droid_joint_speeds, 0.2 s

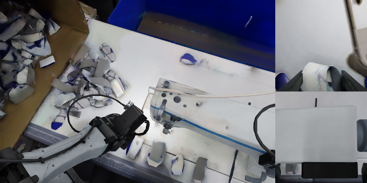R joints -13 77 98 -85 -6 -12, 273 -275 309, 47 0 -89, 1 -100 0, 98. L joints -27 74 34 -34 -17 -9, 235 167 36, 37 15 -92, -22 -95 -24, 44. Camera 46 27 812, 40 15 -90, 36 -93 0

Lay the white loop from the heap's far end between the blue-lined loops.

[0.00, 0.00, 0.00, 0.00, 0.00, 0.00, 0.00, -0.02, 0.02, -0.02, 0.05, -0.01, 0.00, 0.59]
